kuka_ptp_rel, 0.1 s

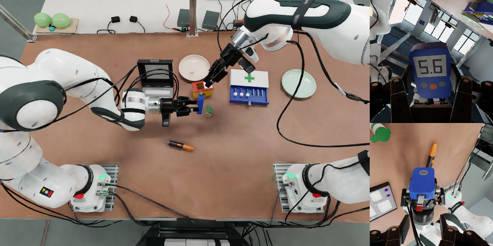R joints 19 15 14 -110 52 109 108, 394 -50 299, -48 63 -61, -81 -4 58, 50. L joints -25 26 -13 -136 -124 105 -43, 331 -8 197, -2 -100 0, 86 -2 -50, 56. Camera -11 32 940, 33 2 -95, -1 -100 -3

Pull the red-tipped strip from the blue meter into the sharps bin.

L: GRIP(13.7)
